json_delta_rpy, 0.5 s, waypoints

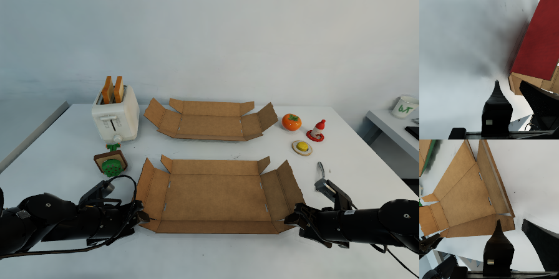R 194 -204 47, 33 39 -86, -37 -79 -49, 44. L 200 203 48, 32 -41 -86, 35 -79 50, 45. Camera 15 32 512, 73 -2 -68, -1 -100 2

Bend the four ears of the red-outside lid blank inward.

{"right": {"position": {"x": 11.3, "y": 18.0, "z": 7.9}, "rotation": {"roll": 0.0, "pitch": -0.1, "yaw": -0.2}, "grip": 0.19}, "left": {"position": {"x": 10.2, "y": -17.2, "z": 5.9}, "rotation": {"roll": 0.6, "pitch": -0.1, "yaw": 0.1}, "grip": 0.19}}
